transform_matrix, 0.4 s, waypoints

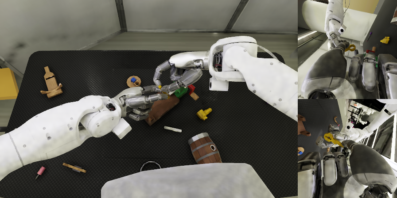R 460 22 260, -56 65 -51, -83 -43 36, 6, tips -35 -90 193, -34 -101 193, -18 -77 99, 1 -78 93, 19 -85 82. L 454 5 214, -7 -99 7, 58 -10 -81, 32, tips -48 78 197, -46 117 198, -21 74 101, -1 77 95, 18 83 84. Camera 176 52 786, 42 0 -91, 1 -100 0
right matrix: -0.014 -0.827 -0.562 0.460 -0.626 -0.431 0.650 0.022 -0.780 0.361 -0.511 0.260; gripper: 0.006; thumb: -0.035 -0.090 0.193; index: -0.034 -0.101 0.193; middle: -0.018 -0.077 0.099; ring: 0.001 -0.078 0.093; little: 0.019 -0.085 0.082
left matrix: -0.810 0.582 -0.074 0.454 0.018 -0.101 -0.995 0.005 -0.586 -0.807 0.071 0.214; gripper: 0.032; thumb: -0.048 0.078 0.197; index: -0.046 0.117 0.198; middle: -0.021 0.074 0.101; ring: -0.001 0.077 0.095; little: 0.018 0.083 0.084

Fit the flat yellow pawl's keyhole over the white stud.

right matrix: -0.014 -0.828 -0.561 0.460 -0.627 -0.430 0.650 0.022 -0.779 0.361 -0.513 0.260; gripper: 0.000
left matrix: -0.809 0.582 -0.077 0.453 0.019 -0.105 -0.994 0.017 -0.587 -0.806 0.073 0.213; gripper: 0.035; thumb: -0.047 0.078 0.197
